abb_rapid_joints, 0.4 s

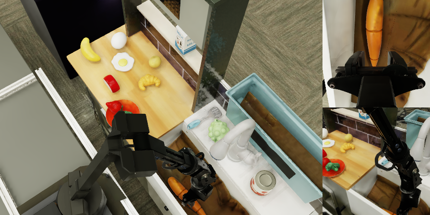R joints -24 26 35 -16 32 70, 237 -127 96, -8 -12 -99, 98 16 -10, 39. Camera 45 -243 993, 27 37 -89, 81 -59 0
MoveAbsJ [-23.9,26.2,35.5,-15.6,31.8,70.1], vmax, fine, tool0;
g_MoveTo 39.0;

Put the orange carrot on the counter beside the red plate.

MoveAbsJ [-24.0,27.9,33.8,-15.2,32.9,69.3], vmax, fine, tool0;
g_MoveTo 38.2;
